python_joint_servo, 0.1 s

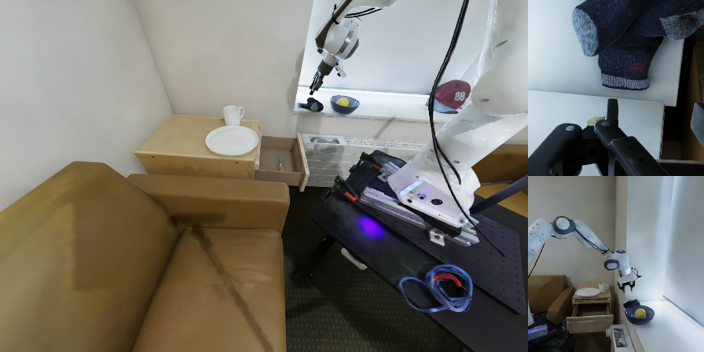R joints -14 36 -12 -103 38 151 -97, 662 -293 356, 35 4 -94, -62 76 -20, 60. Camera 95 635 674, 49 -50 -72, -67 -74 6
arm.servo_j([-0.240, 0.622, -0.216, -1.791, 0.660, 2.638, -1.686])
arm.gripper.move(0.060)

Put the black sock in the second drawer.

arm.servo_j([-0.291, 0.782, -0.155, -1.648, 0.693, 2.659, -1.751])
